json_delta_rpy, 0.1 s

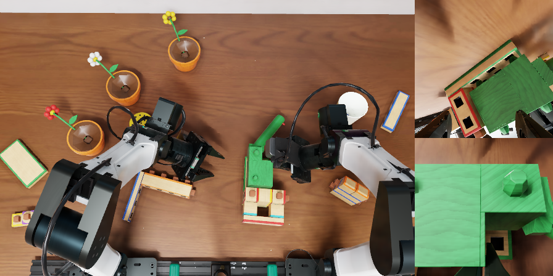R 258 -129 61, 4 69 -72, 100 -7 -1, 2. L 254 14 76, -9 -77 -63, 74 -48 48, 47. Camera 24 31 901, 34 0 -94, 0 -100 0

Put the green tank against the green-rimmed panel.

{"right": {"position": {"x": -0.3, "y": -0.2, "z": -0.4}, "grip": 0.00}, "left": {"grip": 0.53}}
